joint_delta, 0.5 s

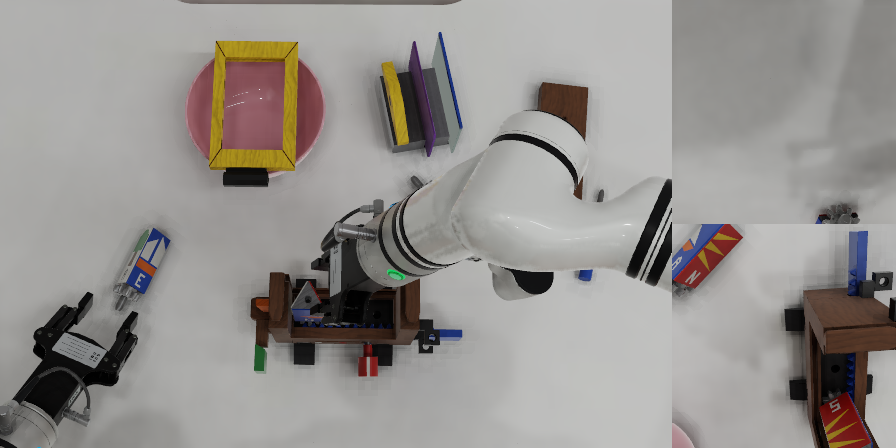R joints 68 94 -141 -73 -94 -59 -29, 328 16 149, -2 38 -92, -100 1 3, 36. L joints 24 -109 113 76 55 19 116, 315 240 51, 78 -30 -55, 39 92 3, 43. Camera 165 5 950, 27 0 -96, 0 -100 0

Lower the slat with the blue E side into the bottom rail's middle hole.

R500500500500500500500499 L451445447399490542556501
